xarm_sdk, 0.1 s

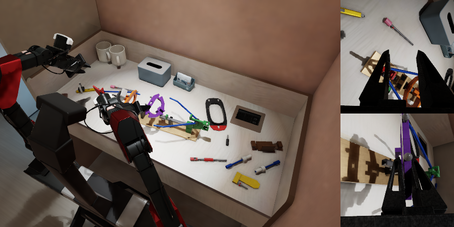R 348 14 124, 89 -32 -33, 9 -57 81, 8. L 346 343 199, 70 4 -71, 62 -52 59, 30. Camera -192 -428 854, 57 35 -74, 52 -85 0
right.set_servo_cartesian([348.2, 14.2, 123.7, 112.0, -28.6, 59.1])
right.set_gripper_position(66)
left.set_servo_cartesian([345.8, 343.2, 199.2, 140.4, -22.6, 68.0])
left.set_gripper_position(249)

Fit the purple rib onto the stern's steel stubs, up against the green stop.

right.set_servo_cartesian([347.7, 15.1, 116.1, 111.6, -27.7, 59.4])
right.set_gripper_position(0)
left.set_servo_cartesian([345.8, 343.1, 199.2, 140.3, -22.5, 68.0])
left.set_gripper_position(250)
